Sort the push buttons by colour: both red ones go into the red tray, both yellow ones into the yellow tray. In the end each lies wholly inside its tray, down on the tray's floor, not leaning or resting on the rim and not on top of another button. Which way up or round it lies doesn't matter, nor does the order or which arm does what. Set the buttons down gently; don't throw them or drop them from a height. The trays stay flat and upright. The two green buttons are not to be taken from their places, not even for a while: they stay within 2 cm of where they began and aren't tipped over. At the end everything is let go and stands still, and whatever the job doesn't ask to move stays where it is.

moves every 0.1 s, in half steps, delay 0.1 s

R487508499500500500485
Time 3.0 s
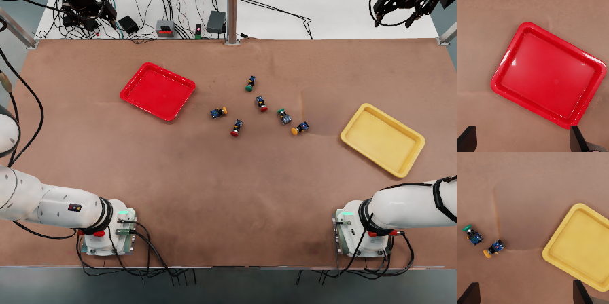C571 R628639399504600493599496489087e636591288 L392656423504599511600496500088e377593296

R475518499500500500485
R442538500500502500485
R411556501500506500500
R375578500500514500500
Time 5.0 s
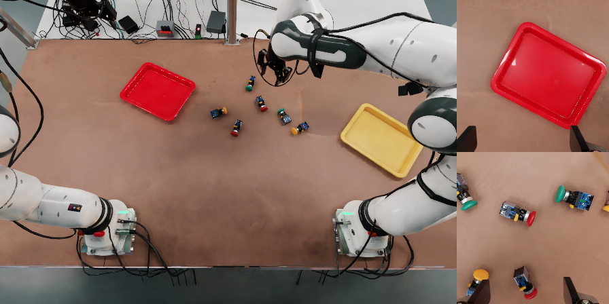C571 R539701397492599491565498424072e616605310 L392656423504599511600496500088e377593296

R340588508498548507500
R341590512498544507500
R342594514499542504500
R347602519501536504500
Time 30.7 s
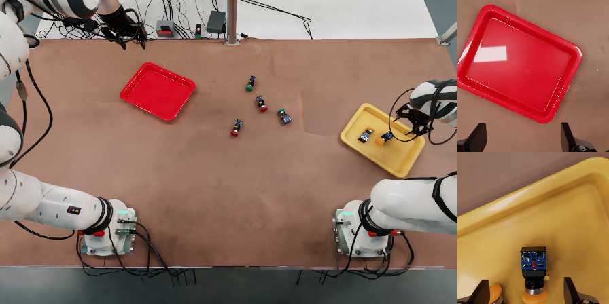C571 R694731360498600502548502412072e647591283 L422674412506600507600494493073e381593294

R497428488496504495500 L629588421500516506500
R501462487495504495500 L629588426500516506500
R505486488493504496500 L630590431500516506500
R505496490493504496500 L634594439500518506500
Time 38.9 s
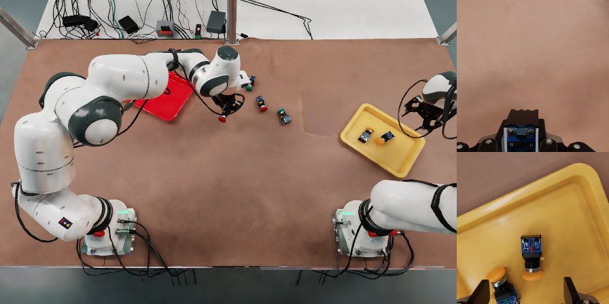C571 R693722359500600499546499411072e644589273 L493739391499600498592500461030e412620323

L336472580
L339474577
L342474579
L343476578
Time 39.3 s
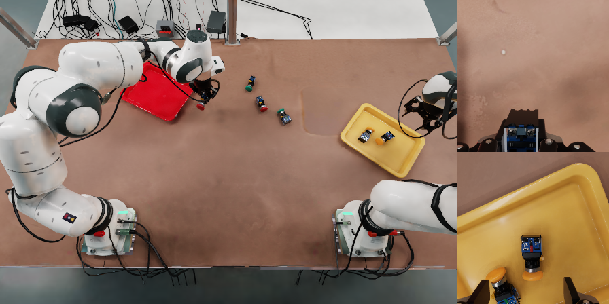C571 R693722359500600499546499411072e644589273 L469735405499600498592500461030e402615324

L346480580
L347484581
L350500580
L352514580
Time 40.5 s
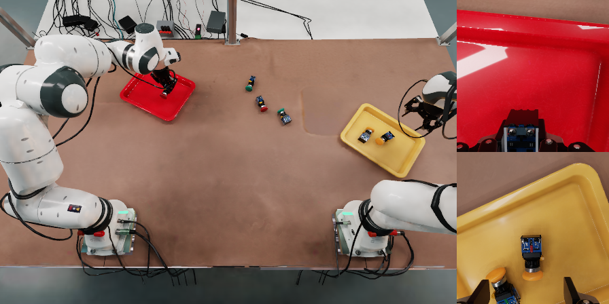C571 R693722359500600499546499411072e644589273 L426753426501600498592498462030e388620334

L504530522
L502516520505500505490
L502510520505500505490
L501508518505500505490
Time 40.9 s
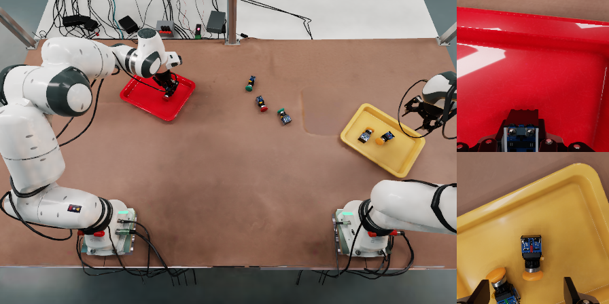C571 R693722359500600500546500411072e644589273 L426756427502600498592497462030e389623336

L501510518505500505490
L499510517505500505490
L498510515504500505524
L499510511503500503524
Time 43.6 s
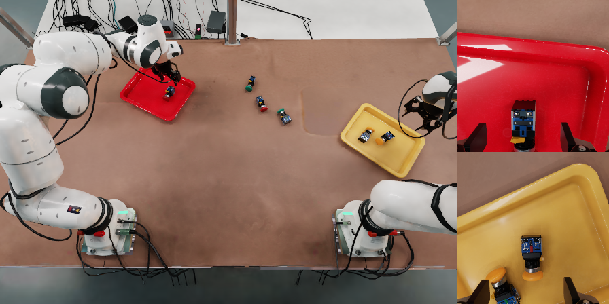C571 R693722359500600500546500411072e644589273 L431738430499600501593501464072e391618331

L649454441499474484500
L663474439500468479500
L666492440502464477500
L666500446504462476500
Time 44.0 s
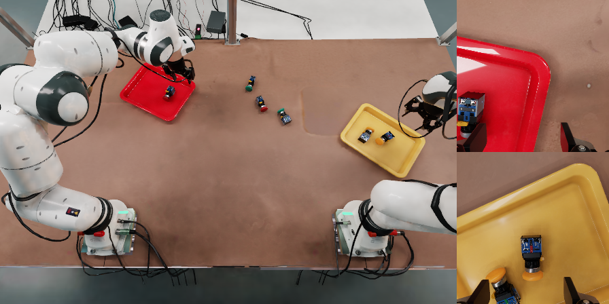C571 R693722359500600500546500411072e644589273 L454732422506600502597495477072e395615327

L663508451505460476500
L663514451507460475500
L663520453507458475500
L664522455507458475500
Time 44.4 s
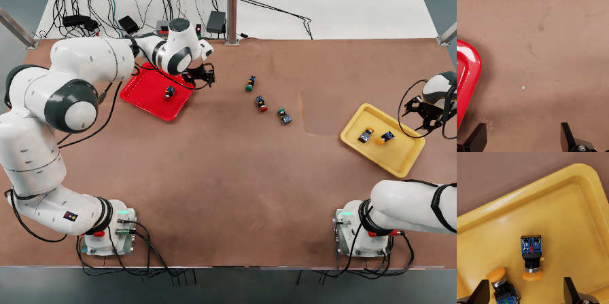C571 R693722359500600500546500411072e644589273 L478732415514599508599486496072e403616325

L663524458510458476500
L662522462510458476500
L663520466512458478500
L665516472513460480500
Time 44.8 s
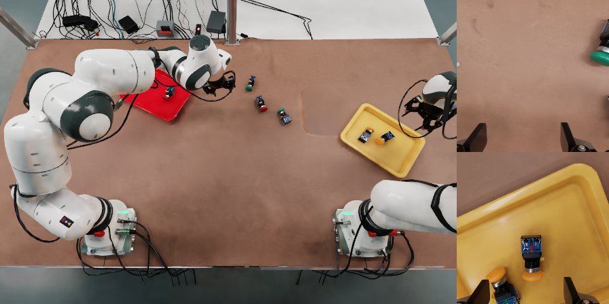C571 R693722359500600500546500411072e644589273 L502735406521596516596476517072e413619322

L668516475514464484500
L668516477515470487500
L654516485514478490500
L639516491510486493500
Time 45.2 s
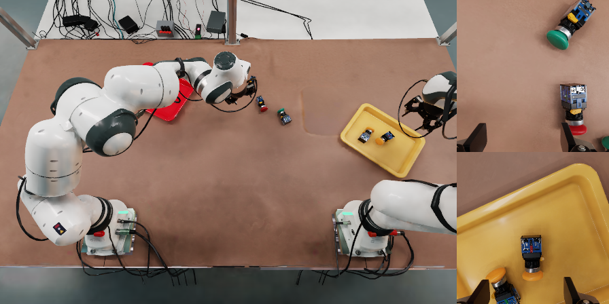C571 R693722359500600500546500411072e644589273 L526736398524594524590469531072e425626317

L605516503509492495500
L574514512506494498500
L543510519506496498500
L522506519
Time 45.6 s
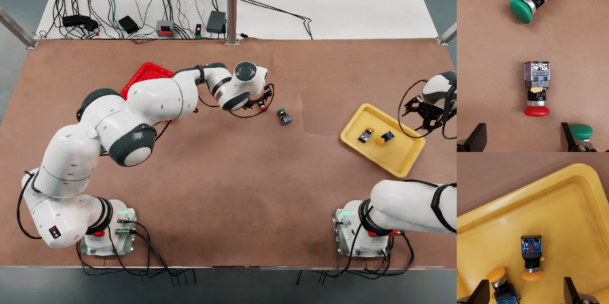C571 R693722359500600500546500411072e644589273 L539738396525593526588467534072e432633315

L509502516
L504502513
L503500510
L505502509
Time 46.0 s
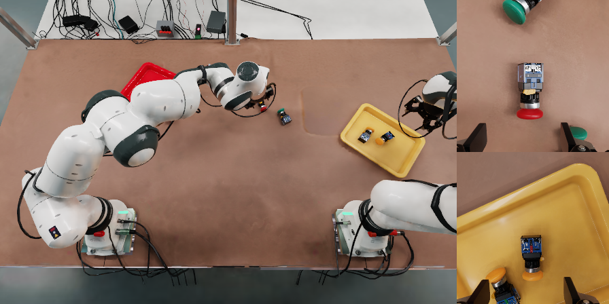C571 R693722359500600500546500411072e644589273 L540738397526593527588466534072e433635315

L504502507
L503504503
L502504501
hold
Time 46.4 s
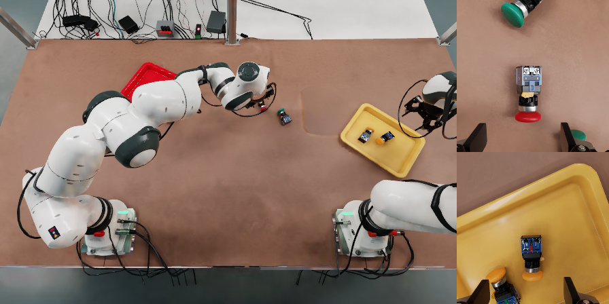C571 R693722359500600500546500411072e644589273 L540738398525593528588466534072e434636315

hold
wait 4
L498506515
L498514528
L499542554500502500500
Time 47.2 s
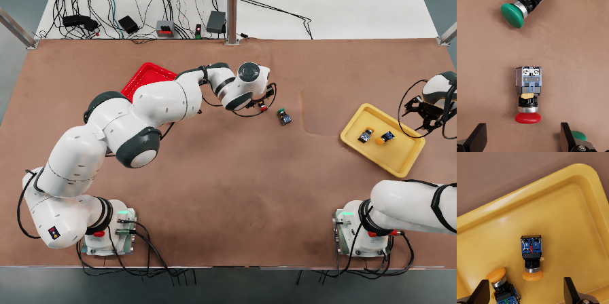C571 R693722359500600500546500411072e644589273 L540739399525592529588466534072e434638316

L503568576
L513590573498506501500
L523600564498508499500
L531584541497508497500
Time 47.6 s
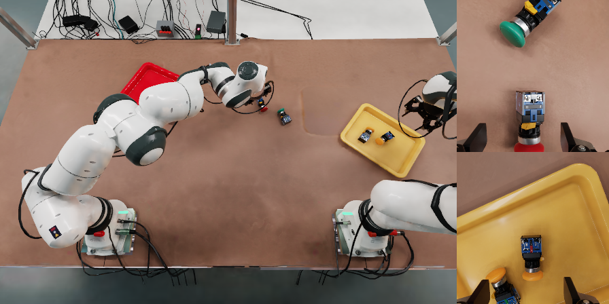C571 R693722359500600500546500411072e644589273 L539749409523593530588467534072e436648320

L532562524497506497500
L525532514495506497500
L517510508495504497500
L512496505495504497492
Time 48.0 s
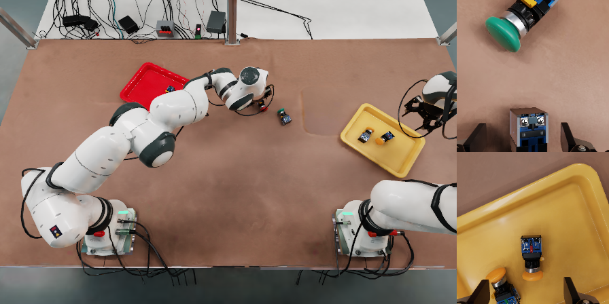C571 R693722359500600500546500411072e644589273 L542758411524592530588467533072e438660322

L507494502495504497492
L502498499495504497483
L501502498495506497491
L501504498495504497460
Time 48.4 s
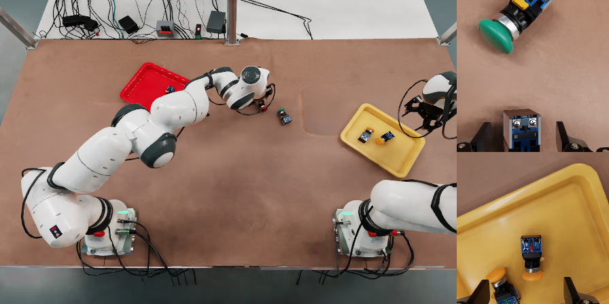C571 R693722359500600500546500411072e644589273 L543757412524592530588466533056e438662322

L501504498495504497460
L501494498495504497460
L501484498495504497461
L501454498495502497464
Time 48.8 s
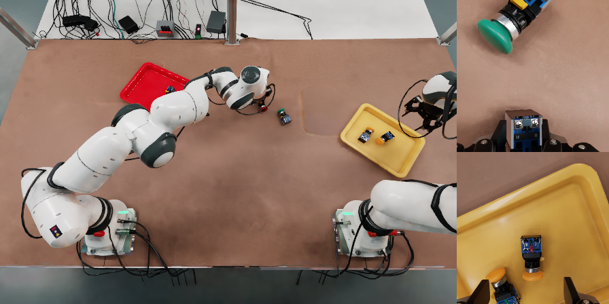C571 R693722359500600500546500411072e644589273 L543757412524592530588466532036e438661322

L501424496495502497464
L498400494493502498464
L495386489494502500490
L490414488494502500490
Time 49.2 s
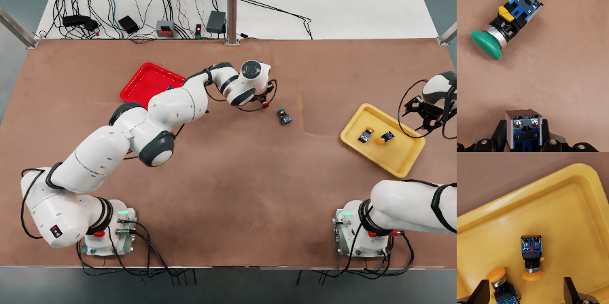C571 R693722359500600500546500411072e644589273 L544746414526592531588465532036e437658322

L489450484494502500490
L486482481492502500490
L486500479492502500490
L488502481492502500490
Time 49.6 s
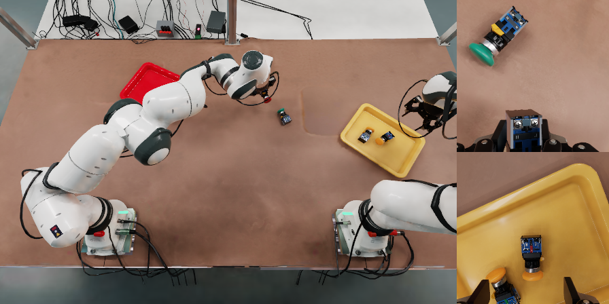C571 R693722359500600500546500411072e644589273 L544740414525592531588465532036e436654322

L489498482494502500490
L490496486
L490496488
L491500492
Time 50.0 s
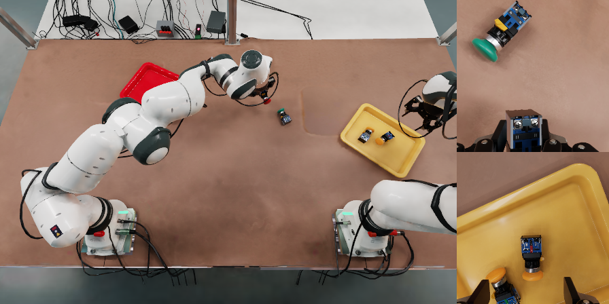C571 R693722359500600500546500411072e644589273 L544739412526592528588465532036e436652322

L495504495
L499506498
L502506501
L505504503
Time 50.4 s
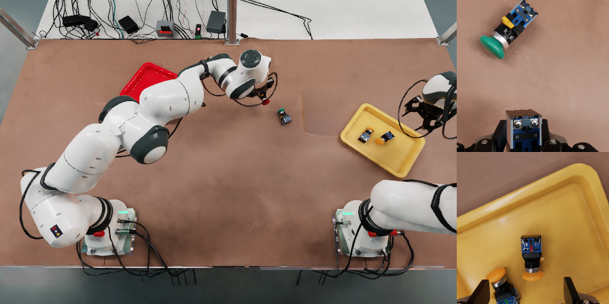C571 R693722359500600500546500411072e644589273 L542740411525593527589467532036e435650322

L505500505
L505500505
L505500505
L503500503
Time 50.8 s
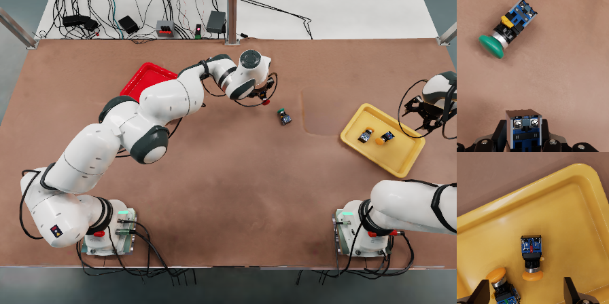C571 R693722359500600500546500411072e644589273 L543739412526593528588466532036e435649322

L503500503
L503502503
L503502503
L487500506
L469500509
L428496517
L387492518
L340484517495500505490
L308476511494500508490
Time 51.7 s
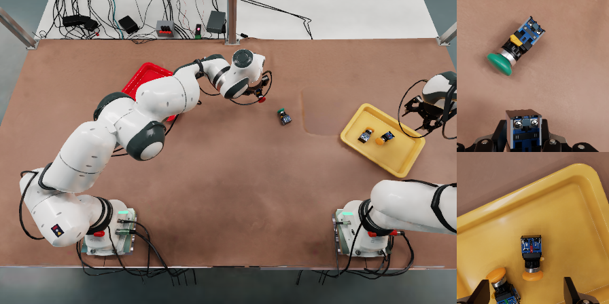C571 R693722359500600500546500411072e644589273 L533740418527592530588464532036e430643324

L291470504493502510490
L287470497493502510490
L290472492493502510490
L293476491494502508490
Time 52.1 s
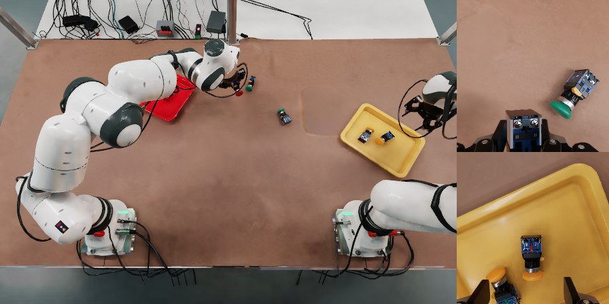C571 R693722359500600500546500411072e644589273 L503737425522593528589469533036e418628325

L298478491494502508490
L300478493494502508490
L303478494494502508490
L308476497494502508490
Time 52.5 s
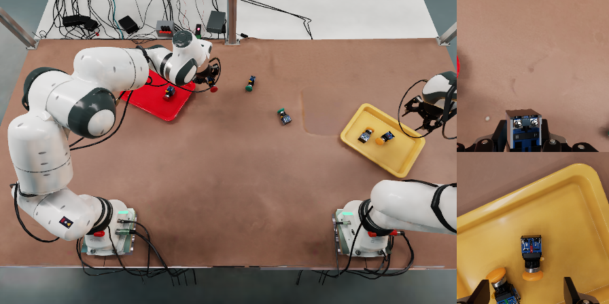C571 R693722359500600500546500411072e644589273 L473735429518595526591473533036e406618325

L310474498496500507490
L313474500496500507490
L313478502496500507490
L313480502494502508490
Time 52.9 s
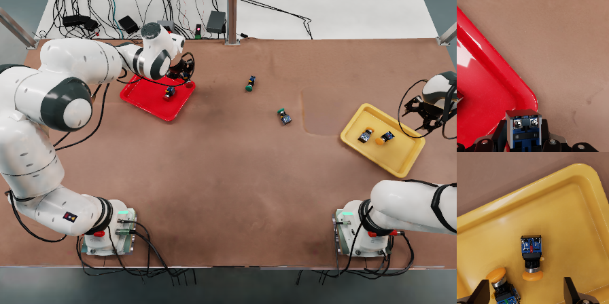C571 R693722359500600500546500411072e644589273 L444732434514596525591477534036e395612324

L314492503494502508490
L316502503493502506490
L335526499493502506490
L355548496493500504490
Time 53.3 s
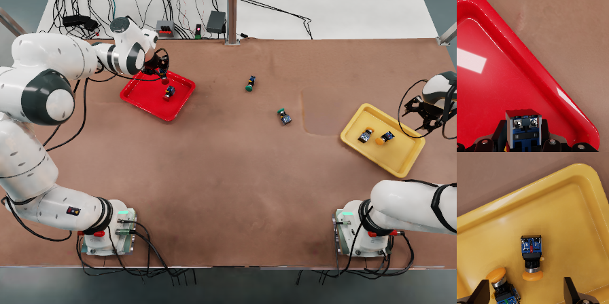C571 R693722359500600500546500411072e644589273 L415733438511596525592481534036e386610324

L404576490495500504490
L444598493
L484606494
L505606496
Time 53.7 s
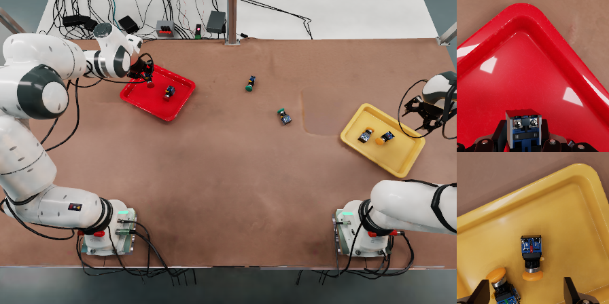C571 R693722359500600500546500411072e644589273 L401744437510597523592483534036e382612328

L512584499
L513560501
L512532505
L510514507
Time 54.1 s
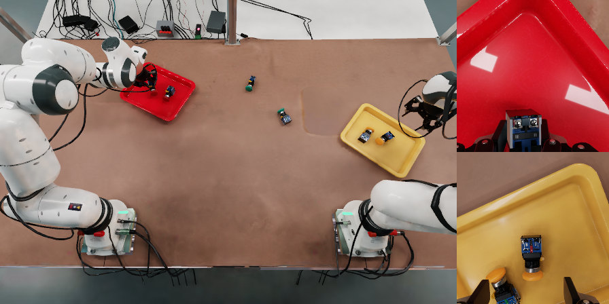C571 R693722359500600500546500411072e644589273 L401755436510597522592483534036e382617333

L509504508
L508502506
L507504504
L507506502
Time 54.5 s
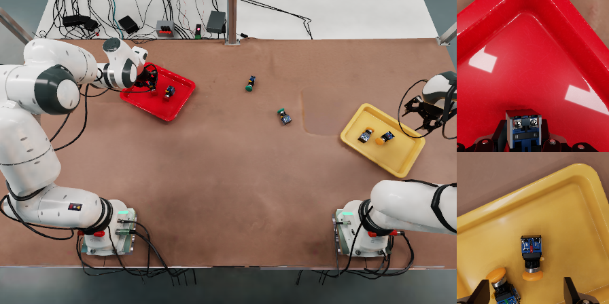C571 R693722359500600500546500411072e644589273 L402755437510597523592483534036e382618333

L507506502498502501525
L507506502498502501525
L504504501498500501525
L502502499498500501518
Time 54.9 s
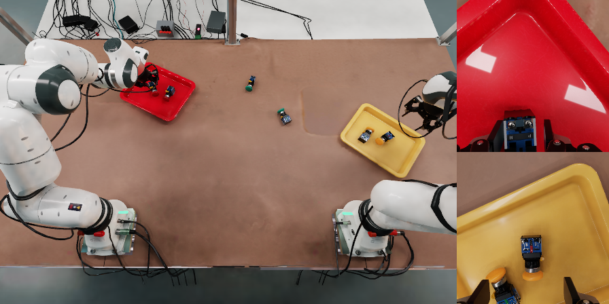C571 R693722359500600500546500411072e644589273 L403756437510597523593482534055e383619334

L497502497498500501505
L495500497
L495500495
L495500497
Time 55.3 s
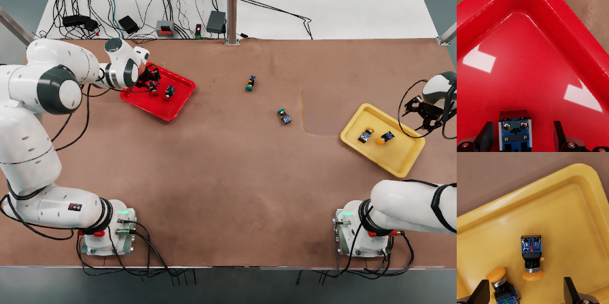C571 R693722359500600500546500411072e644589273 L403756437510597522593482534060e383619334

L495500497
hold
hold
hold
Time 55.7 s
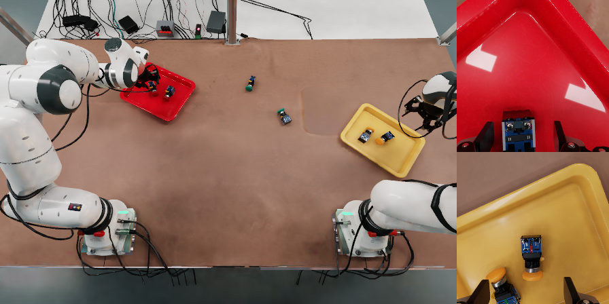C571 R693722359500600500546500411072e644589273 L402756437510597522593483534060e383618333

hold
L499482496
L498468492
L493426481500500500528
L489388470500500500528
L483342455500500500527
L479312440500500500514
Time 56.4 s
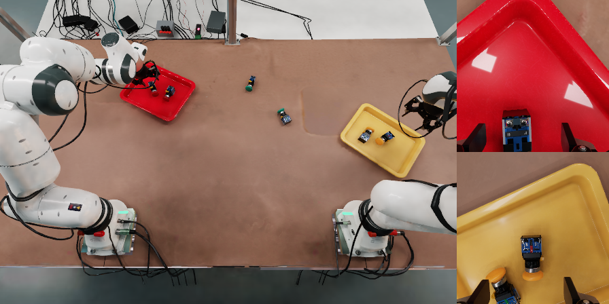C571 R693722359500600500546500411072e644589273 L402746438510597522593483534086e382613328

L476318432
L476334430
L480382437
L483422449
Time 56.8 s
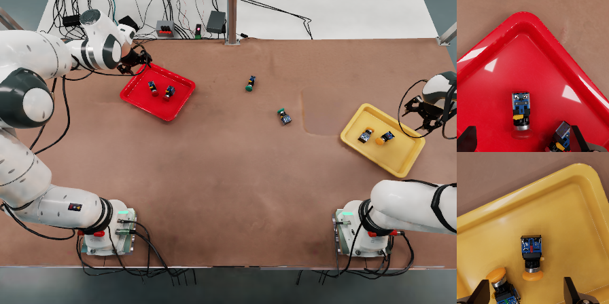C571 R693722359500600500546500411072e644589273 L400719433510597522593482533088e380602315

L487464462
L490490472
L492500479
L491502482
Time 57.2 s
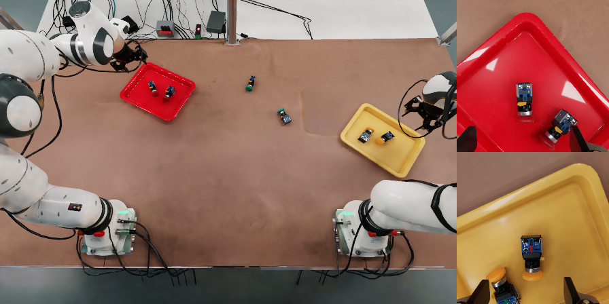C571 R693722359500600500546500411072e644589273 L399715430510597522593482533088e379599310

L491500484
L492498486
L492496488
L493494491
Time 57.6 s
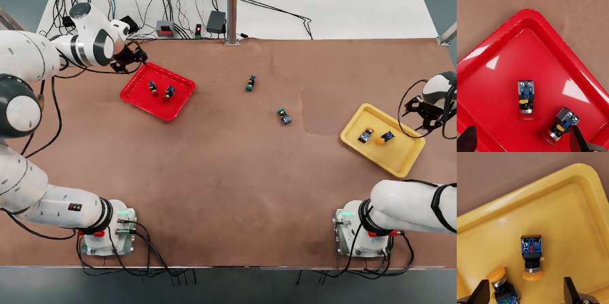C571 R693722359500600500546500411072e644589273 L399715428510597521593483534088e379598309

L495494495
L496496499
hold
hold
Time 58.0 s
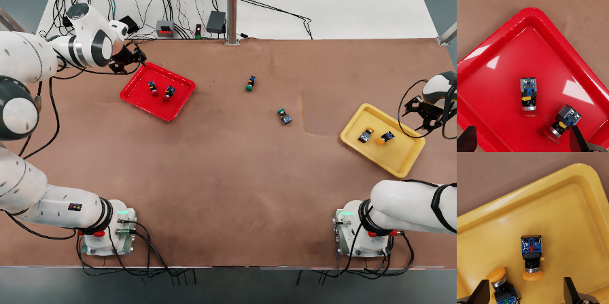C571 R693722359500600500546500411072e644589273 L398714427510597522592483534088e379598308

L501502504
L503502503
L503502503
L503502503
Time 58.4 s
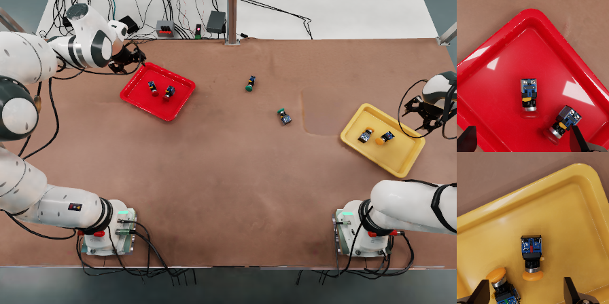C571 R693722359500600500546500411072e644589273 L398714427510597522592483534088e379598308

hold
hold
hold
L499502502
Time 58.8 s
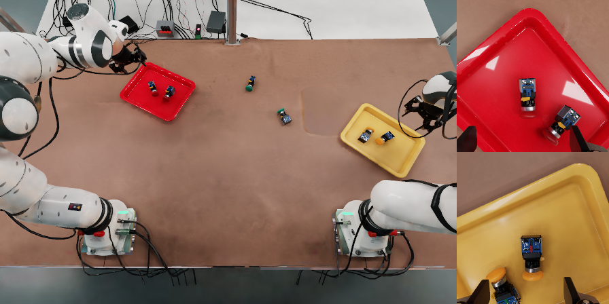C571 R693722359500600500546500411072e644589273 L399714427510597522593482534088e379598308

L499502502
hold
hold
hold
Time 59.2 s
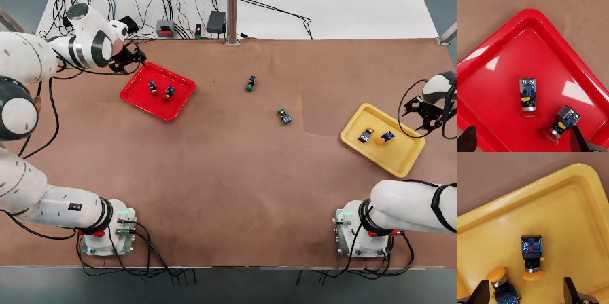C571 R693722359500600500546500411072e644589273 L398714427510597522593482534088e379598308

hold
hold
hold
hold
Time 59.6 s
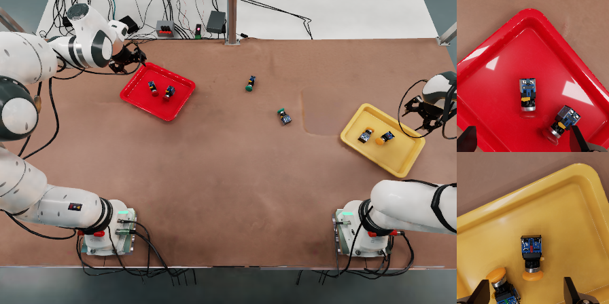C571 R693722359500600500546500411072e644589273 L398714427510597522593482534088e379598308

hold
hold
hold
hold
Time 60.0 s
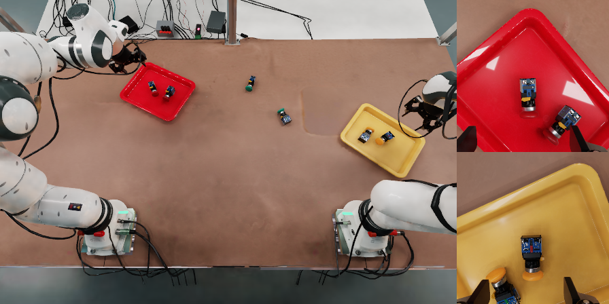C571 R693722359500600500546500411072e644589273 L398714427510597522593483533088e379598308

done
